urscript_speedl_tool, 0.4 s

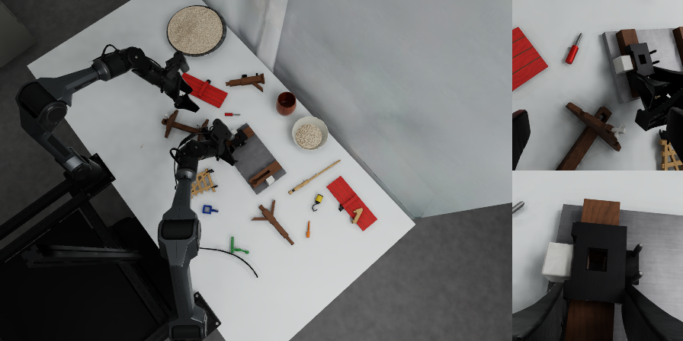R -87 1091 388, 49 76 42, 65 0 -76, 41. L -212 977 502, 61 77 -18, 33 -45 -83, 100. Camera 1132, 0 97 26, 100 0 0

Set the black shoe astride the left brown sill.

speedl(in_tool([-0.008, -0.002, 0.008, 0.00, 0.00, 0.00]), a=5) # right
rq_move(255) # right
speedl(in_tool([0.000, 0.000, 0.000, 0.00, 0.00, 0.00]), a=5) # left
rq_move(0) # left
